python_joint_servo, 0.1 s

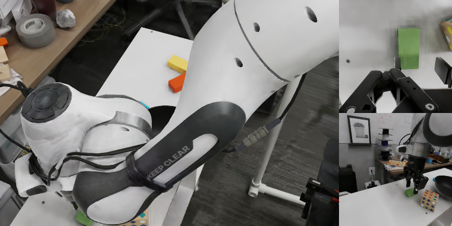R joints 8 34 13 -103 -11 136 -65, 615 220 48, 0 0 -100, -100 -1 0, 55. Camera 324 435 790, 28 -54 -79, -89 -45 0
arm.servo_j([0.140, 0.598, 0.220, -1.805, -0.184, 2.379, -1.133])
arm.gripper.move(0.055)

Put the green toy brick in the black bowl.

arm.servo_j([0.139, 0.622, 0.222, -1.752, -0.191, 2.341, -1.170])
arm.gripper.move(0.056)
